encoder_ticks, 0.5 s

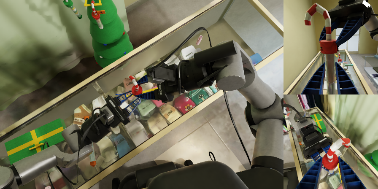R joints -47 -48 11 -117 -93 78 -112, 368 -9 260, 14 81 -57, 99 -17 0, 36. L joints -55 67 -89 -111 -117 45 -83, 368 2 200, 39 -91 17, -92 -39 -1, 22. Camera 186 31 910, 25 -6 -97, -25 -97 0
1509,1498,2178,716,985,2932,777,36,1421,2814,1031,789,718,2556,1098,22

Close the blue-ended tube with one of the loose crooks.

1546,1480,2174,612,1075,2895,915,0,1513,2808,1096,702,872,2526,1316,0
